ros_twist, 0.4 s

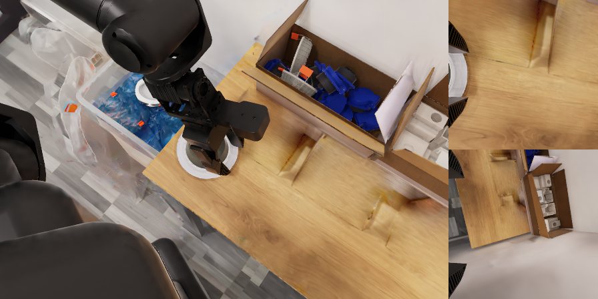R 264 -229 447, 57 9 -81, 15 -99 0, 94. L 307 184 17, 19 -32 -93, -86 -51 0, 55. Camera 167 -4 674, 20 30 -93, 83 -55 0

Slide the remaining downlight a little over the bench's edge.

right_twist: {linear: {x: 0.000, y: 0.000, z: 0.000}, angular: {x: 0.00, y: 0.00, z: 0.00}}
right_gripper: {position: 0.094}
left_twist: {linear: {x: -0.032, y: 0.071, z: 0.003}, angular: {x: 0.03, y: 0.02, z: -0.01}}
left_gripper: {position: 0.055}
